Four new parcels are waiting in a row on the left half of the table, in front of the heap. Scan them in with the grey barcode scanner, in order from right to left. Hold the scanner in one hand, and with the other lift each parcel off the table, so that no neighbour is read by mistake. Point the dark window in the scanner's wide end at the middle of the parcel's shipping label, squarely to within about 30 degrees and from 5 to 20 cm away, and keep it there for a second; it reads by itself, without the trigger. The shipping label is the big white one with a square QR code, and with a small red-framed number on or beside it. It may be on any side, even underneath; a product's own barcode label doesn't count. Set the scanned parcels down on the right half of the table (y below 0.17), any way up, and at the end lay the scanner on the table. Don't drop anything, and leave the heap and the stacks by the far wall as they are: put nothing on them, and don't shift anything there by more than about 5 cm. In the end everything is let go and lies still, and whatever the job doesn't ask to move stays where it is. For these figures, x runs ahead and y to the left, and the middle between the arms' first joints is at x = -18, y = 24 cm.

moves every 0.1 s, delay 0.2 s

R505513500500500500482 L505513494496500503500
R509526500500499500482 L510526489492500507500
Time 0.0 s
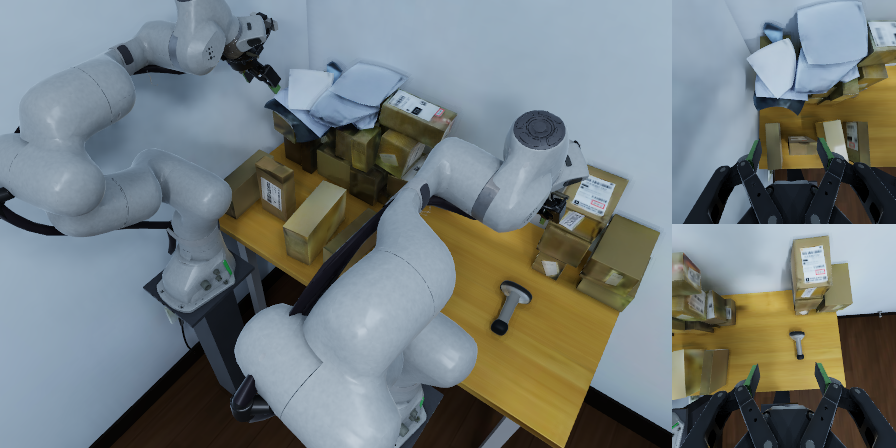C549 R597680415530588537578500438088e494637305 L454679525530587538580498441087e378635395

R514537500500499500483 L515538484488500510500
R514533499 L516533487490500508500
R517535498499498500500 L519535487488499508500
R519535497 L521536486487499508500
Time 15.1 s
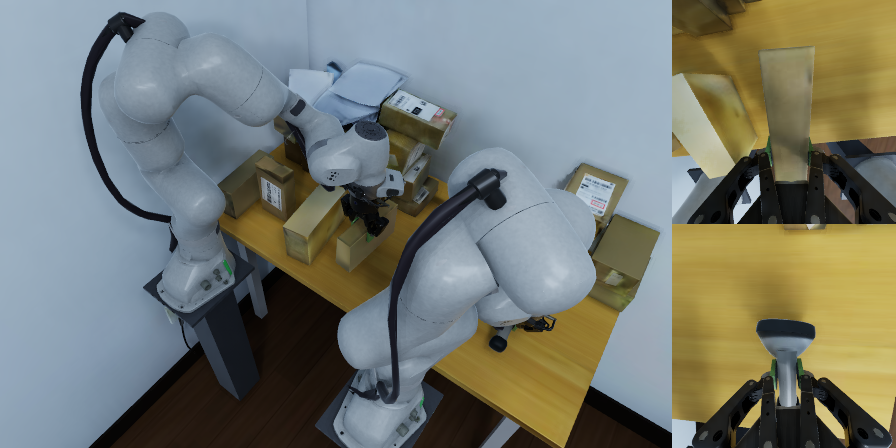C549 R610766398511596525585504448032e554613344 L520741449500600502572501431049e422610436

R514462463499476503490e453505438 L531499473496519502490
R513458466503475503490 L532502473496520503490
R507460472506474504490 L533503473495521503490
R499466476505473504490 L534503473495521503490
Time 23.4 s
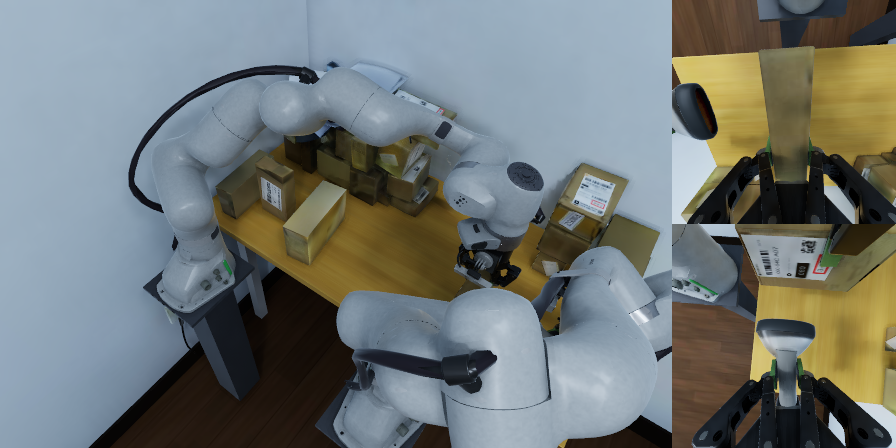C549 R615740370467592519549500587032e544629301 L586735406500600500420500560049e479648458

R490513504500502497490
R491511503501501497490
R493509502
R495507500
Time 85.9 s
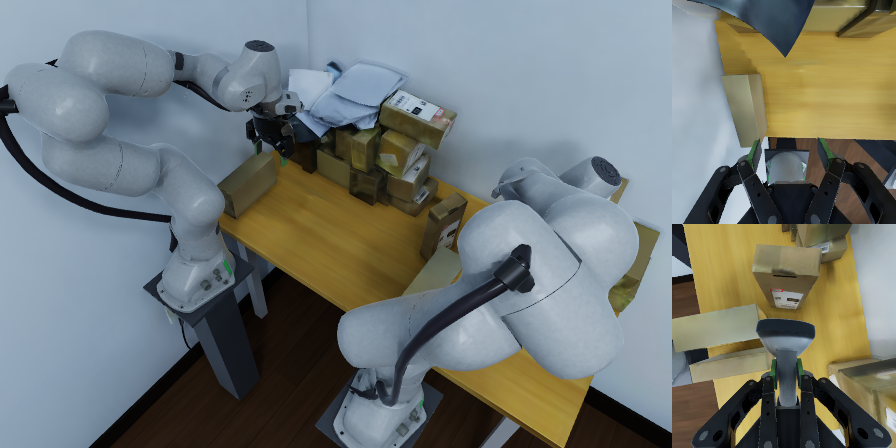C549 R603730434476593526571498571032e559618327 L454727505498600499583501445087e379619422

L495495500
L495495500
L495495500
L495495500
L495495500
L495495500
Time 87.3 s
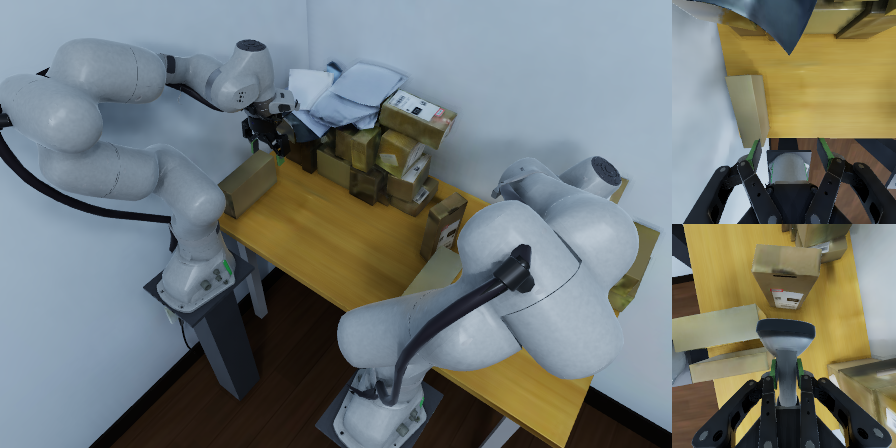C549 R603730434476593526571498571032e559618327 L452726505501600501582500443087e377621418

L497503505e516493498
L493507512500499502500e529490493
L489513518501499502500e545486490
L486521523e561482491
L482530527500498501500e573479498
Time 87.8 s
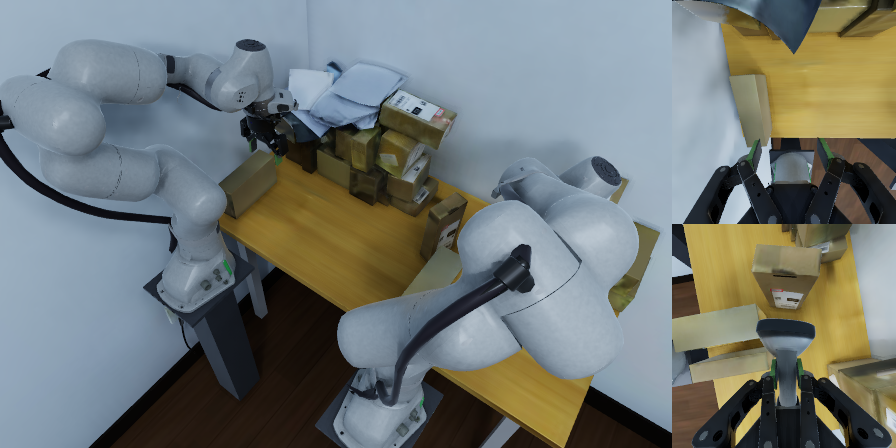C549 R604730434476593526571498571032e559618327 L450726507499600503582503443087e382621415

L478537529499498502500e580477509
L474542528498497502500e580477522
L473543525497498501500e574479532
L475542522497498500500e564481539
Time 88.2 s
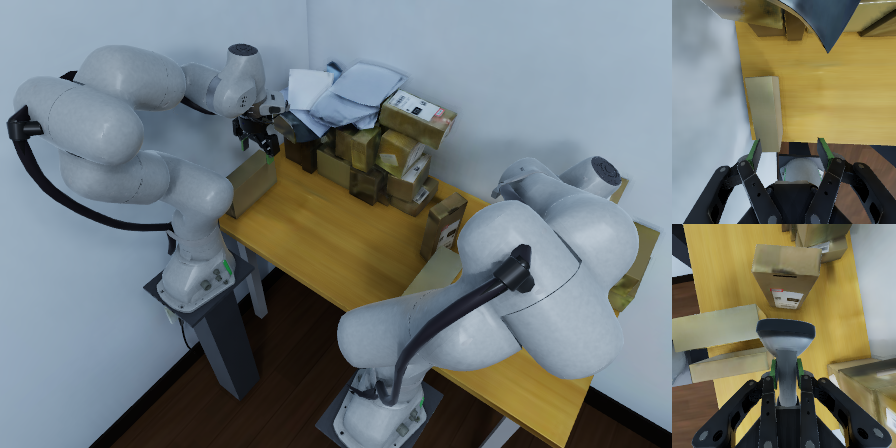C549 R604730434476593526571498571032e559618327 L441732514496600506582507443087e399618411

L478539517497498499500e552484542
L484533513497498498500e538487540
L493525509497498498500e524490535
L502517506498499497500e512492528
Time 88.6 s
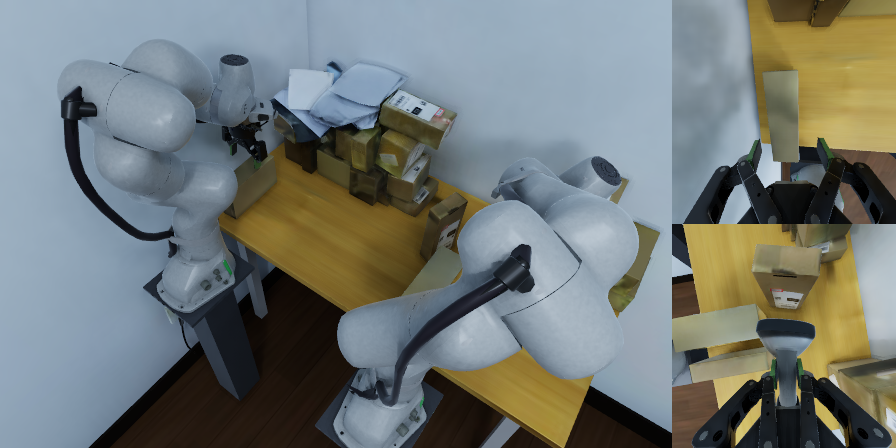C549 R604730434476593526571498571032e559618327 L430742519493600505583509444087e416615415

L509511505499499496500
L512508504499499496500
L512507504499499496500
L512507504499499496500
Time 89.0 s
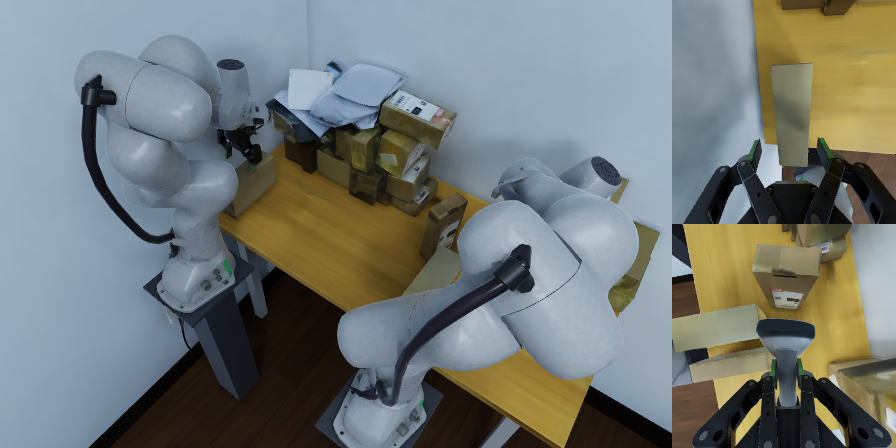C549 R604730434476593526571498571032e559618327 L428745519492600504583509445087e420614419

L512507504499499496500
L512507504499499496500
L512507504499499496500
L510507503499499497500
L508506502498500497500
L506504502
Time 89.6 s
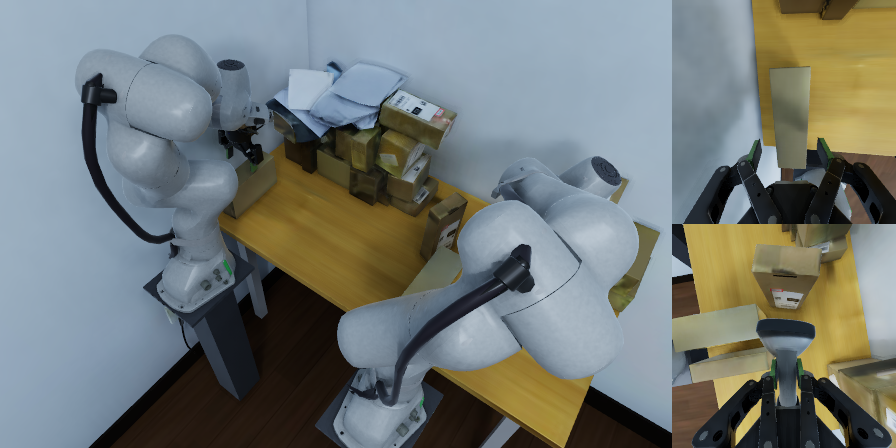C549 R604730434476593526571498571032e559618327 L429745520494600504583508445087e420614420

L504501502
L503500502
L502499502
L502499502
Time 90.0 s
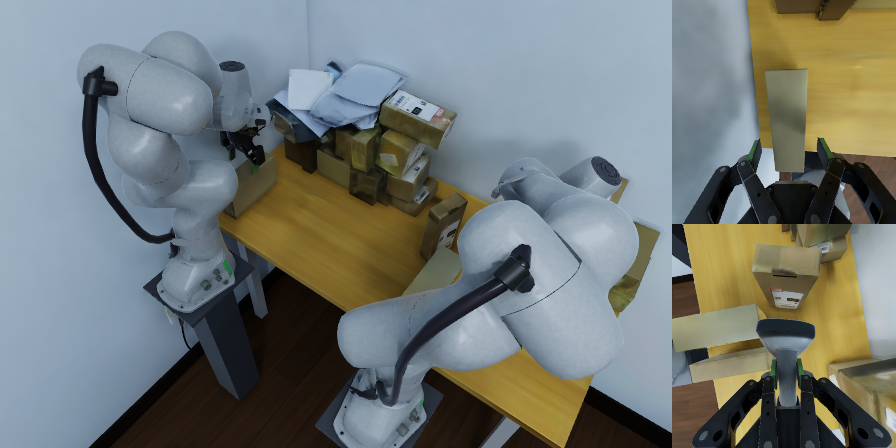C549 R604730434476593526571498571032e559618327 L430747520495600503583506445087e420613422

L502499502
L502499502
L502499502
L502500502
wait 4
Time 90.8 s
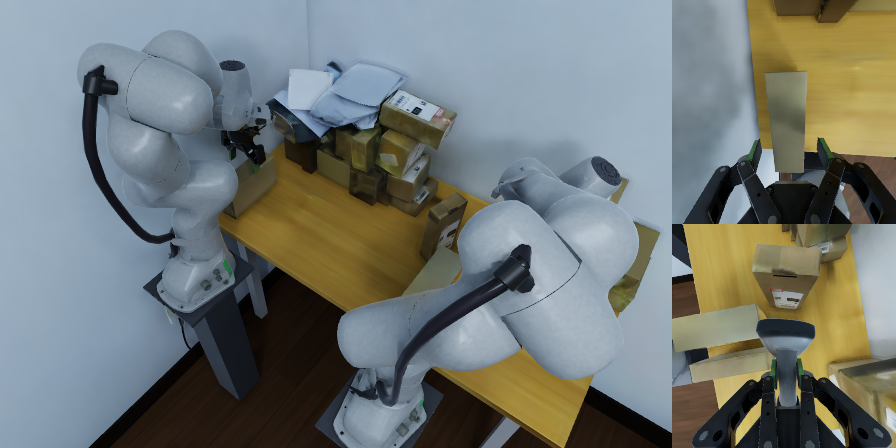C549 R604730434476593526571498571032e559618327 L431746520495600503583506445087e420613423

hold
hold
hold
hold
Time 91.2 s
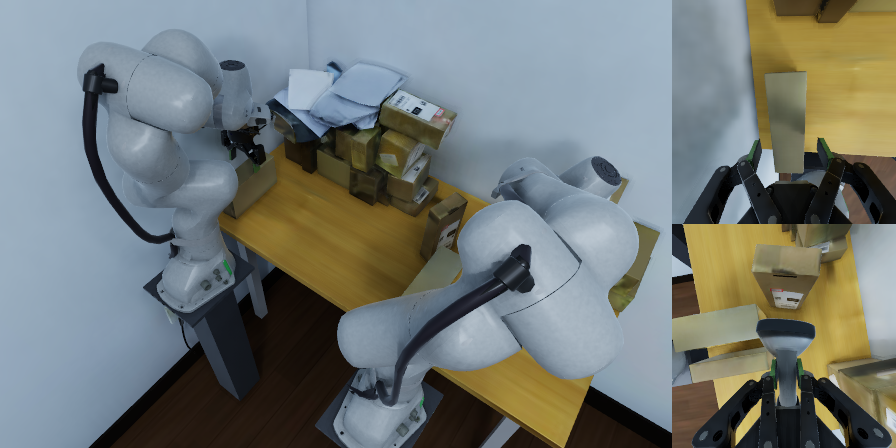C549 R604730434476593526571498571032e559618327 L431747520496600503583505445087e420613423

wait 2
L500511500
L500523500
L500533500
L498540498
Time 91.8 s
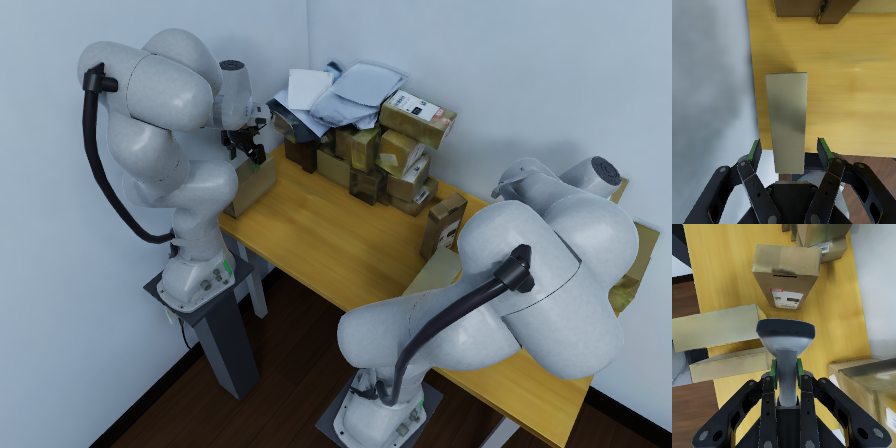C549 R604730434476593526571498571032e559618327 L431747521496600503583505445087e420612425

L498535496
L498528497
L498517497
L497508498
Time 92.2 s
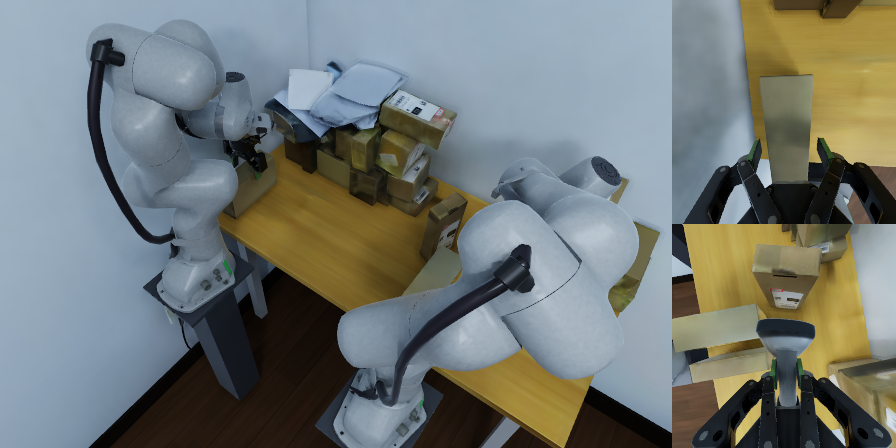C549 R604730434476593526571498571032e559618327 L431758521498600503584503445087e420610437

L497501499501500503500
L497498500501500503500
L497497500501501503460
L497497500501500503460
